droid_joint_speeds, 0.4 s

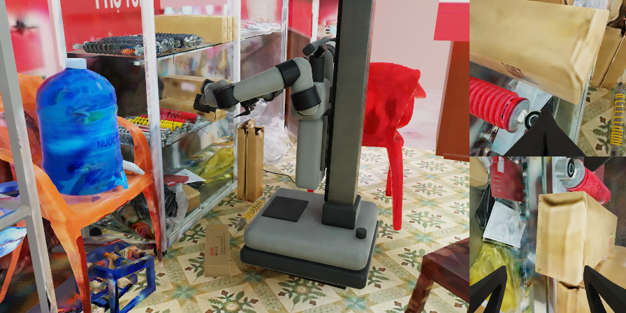R joints -86 83 -101 -120 7 12 3, 427 -253 543, 82 21 -54, 56 -5 83, 69. L joints -68 22 -64 -93 48 30 -17, 510 -148 556, 32 -73 -60, -95 -24 -21, 0. Camera -362 1679 1071, 35 -87 -34, -93 -37 0

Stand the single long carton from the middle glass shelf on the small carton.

[0.01, -0.04, 0.03, -0.03, 0.09, 0.03, 0.02, 0.00, 0.00, 0.00, 0.00, 0.00, 0.00, 0.00, 0.00, 1.00]
